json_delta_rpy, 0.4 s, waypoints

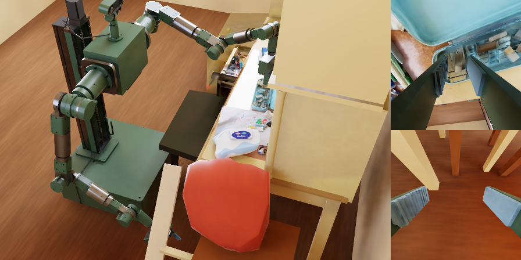R 493 -400 -556, 71 -1 -70, 0 -100 1, 86. L 730 232 47, 0 1 -100, -25 -97 -1, 30. Base. Camera 989 -1456 1308, -25 68 -69, 94 35 0

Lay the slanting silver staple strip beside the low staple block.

{"right": {"position": {"x": -0.1, "y": 0.0, "z": 0.0}, "rotation": {"roll": 0.0, "pitch": 0.0, "yaw": 0.1}}, "left": {"position": {"x": -5.5, "y": -35.0, "z": 2.2}, "rotation": {"roll": -0.1, "pitch": 0.0, "yaw": 18.3}}}
